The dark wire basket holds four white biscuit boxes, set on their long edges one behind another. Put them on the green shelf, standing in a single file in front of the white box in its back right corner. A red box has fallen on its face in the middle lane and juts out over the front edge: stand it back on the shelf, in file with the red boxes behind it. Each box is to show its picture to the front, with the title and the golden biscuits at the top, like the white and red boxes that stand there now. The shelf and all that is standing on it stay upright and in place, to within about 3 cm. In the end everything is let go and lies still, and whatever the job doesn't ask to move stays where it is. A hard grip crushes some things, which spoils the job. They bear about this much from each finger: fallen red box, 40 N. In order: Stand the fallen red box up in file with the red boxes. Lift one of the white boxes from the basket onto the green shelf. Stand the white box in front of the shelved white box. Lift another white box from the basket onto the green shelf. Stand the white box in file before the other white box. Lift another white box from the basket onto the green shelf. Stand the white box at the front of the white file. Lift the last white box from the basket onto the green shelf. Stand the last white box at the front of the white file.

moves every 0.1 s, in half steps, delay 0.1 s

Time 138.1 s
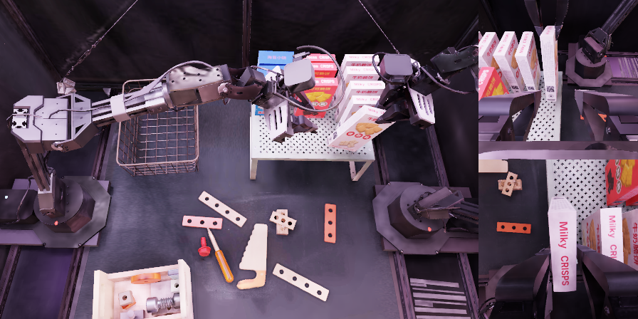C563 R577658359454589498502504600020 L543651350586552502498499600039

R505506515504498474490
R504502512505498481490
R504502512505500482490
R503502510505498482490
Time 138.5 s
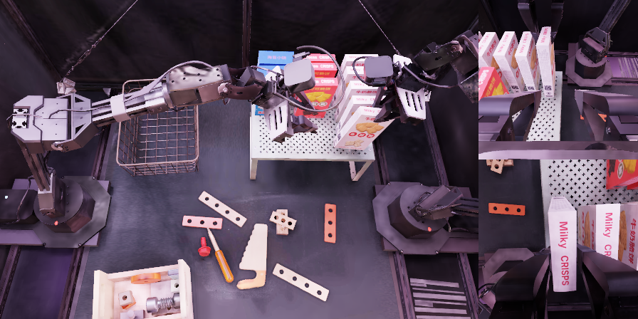C563 R578661361467595498503504600020 L543651350586552502498499600039

R501504509504498484490
R502500507502498488490
R502500507503498493490
R500500506504500495490
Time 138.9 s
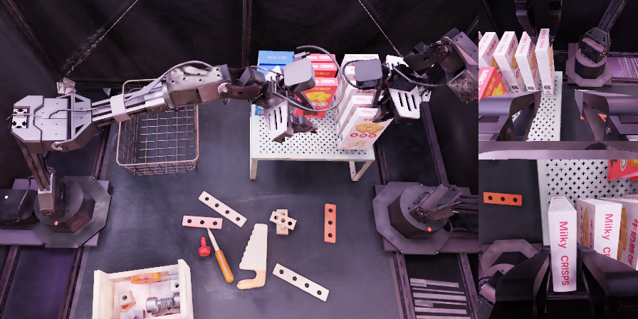C563 R578663362475597497502504600020 L543651350586552502498499600039

R500500504504500495490
R500500504504500495490
R500502504
R499502504503498497490
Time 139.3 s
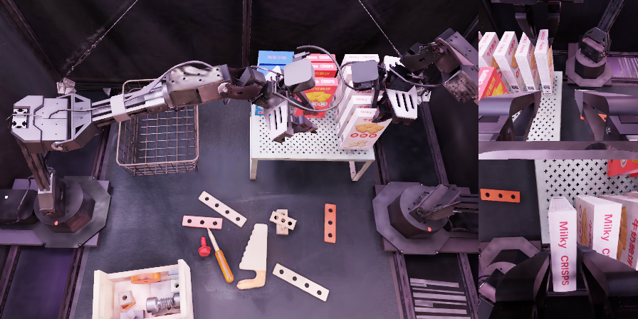C563 R578663362478597497503503600020 L543651350586552502498499600039

R500504504
R499506502
R500508500
R502508501
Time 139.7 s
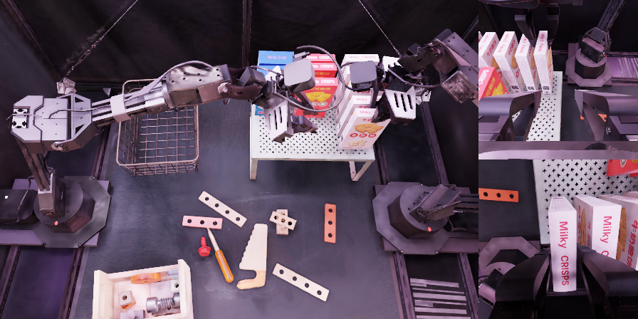C563 R578664363478598498503503600020 L543651350586552502498499600039

R502508501
R502510501
R502508501
R504508501
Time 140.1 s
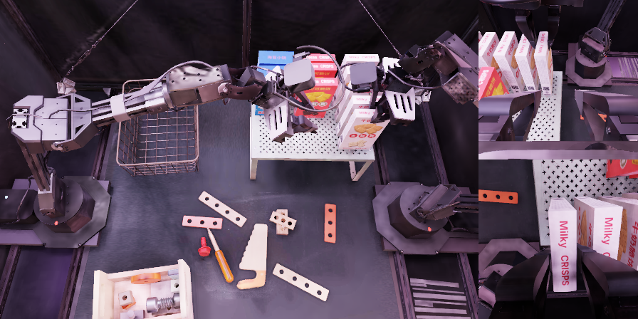C563 R577664363477597499503502600020 L543651350586552502498499600039

R504508501
R504508500
R504506501
R504506501
R502506501
R504506501
R504506501
R504506500
R504506500
R502504501
R504506501
R504504500
R504504500500500496514
R503504497500500496510
R503502499501500498507
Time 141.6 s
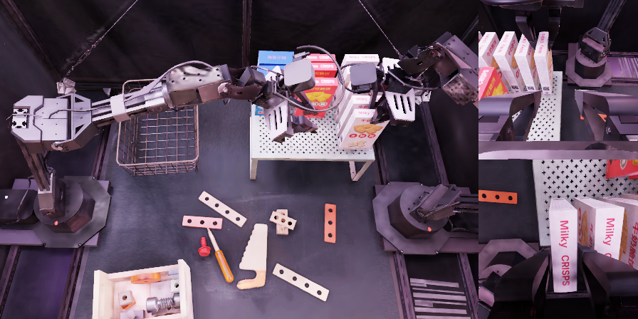C563 R578666363479598498503502600029 L543651350586552502498499600039

R499496497
R499482497
R498468499
R496468499
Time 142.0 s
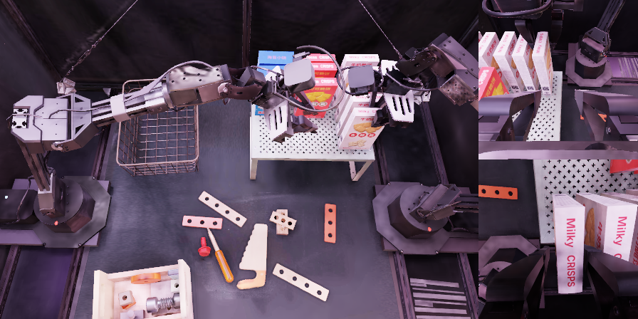C563 R578666362480598498502503600029 L543651350586552502498499600039

R496464500
R495458502
R496464500
R496464500
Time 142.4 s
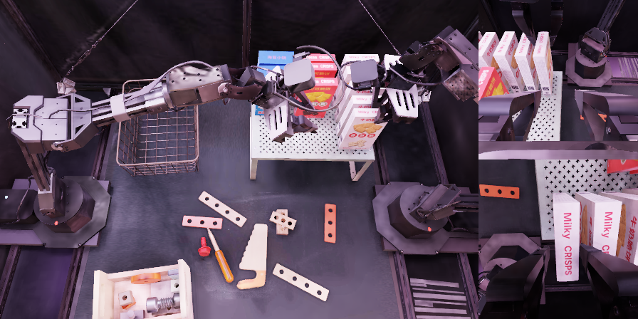C563 R578662362480598498503503600029 L543651350586552502498499600039

R496460499
R496464499
R498464495503498503516
R501460492503500503516
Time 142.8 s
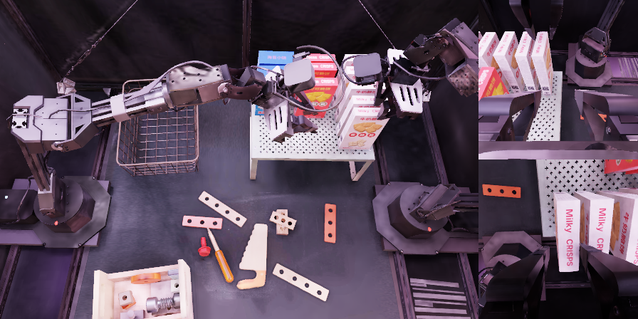C563 R579658362480598498503503600032 L543651350586552502498499600039

R499466491503500503510
R502466490
R503464486
R502466488
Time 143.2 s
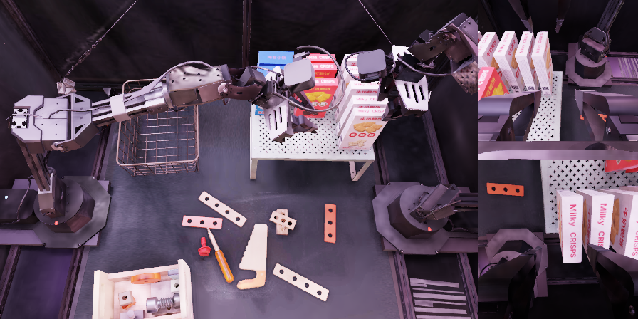C563 R579654360481598497503503600044 L543651350586552502498499600039

R505466487
R506462485
R505466487
R501476492
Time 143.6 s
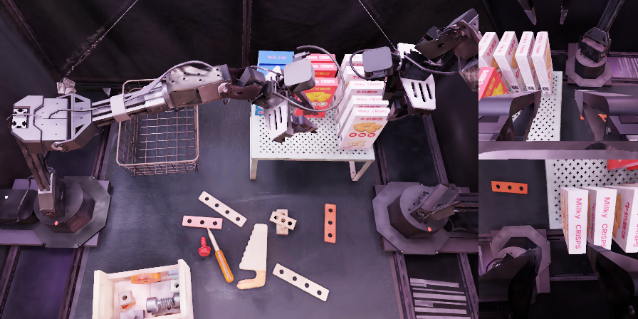C563 R580650358481598497503503600044 L543651350586552502498499600039

R499482497
R499486497
R499486497
R499486497
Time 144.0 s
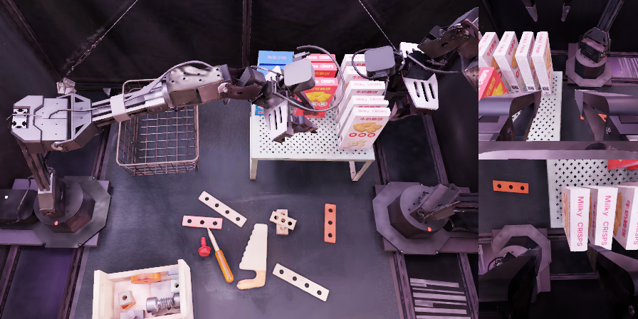C563 R580649358480598498503503600044 L543651350586552502498499600039

R498490499
R498494499
hold
hold
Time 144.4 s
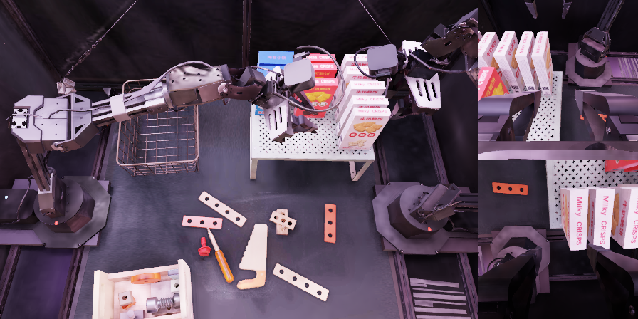C563 R580648358479598499503502600044 L543651350586552502498499600039

hold
hold
hold
hold
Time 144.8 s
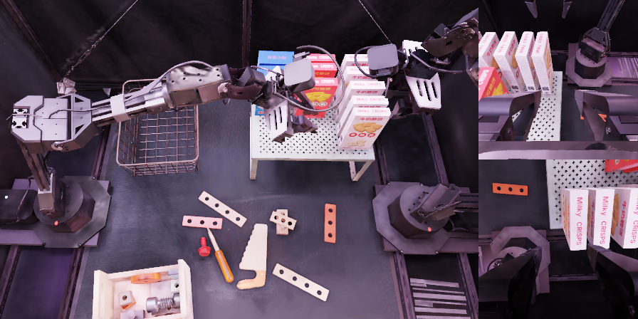C563 R580648358479598499503502600044 L543651350586552502498499600039

hold
hold
hold
hold
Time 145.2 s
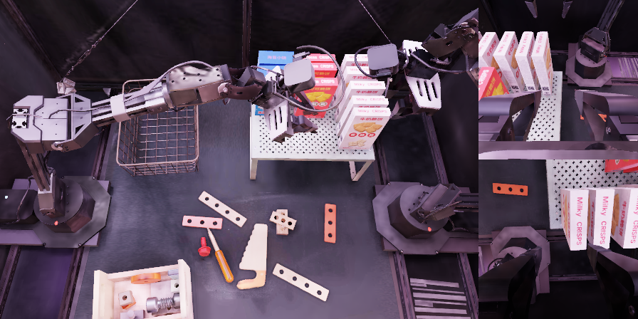C563 R580648358479598499503502600044 L543651350586552502498499600039

hold
hold
hold
hold
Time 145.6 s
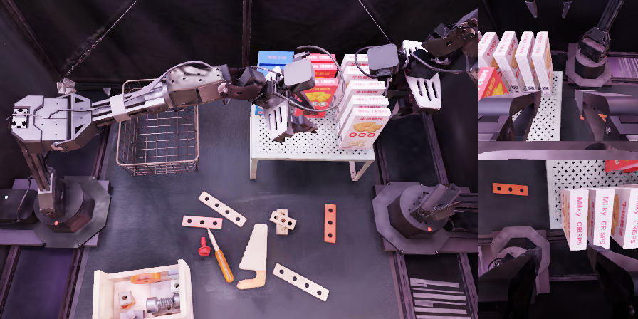C563 R580648358479598499503502600044 L543651350586552502498499600039

done
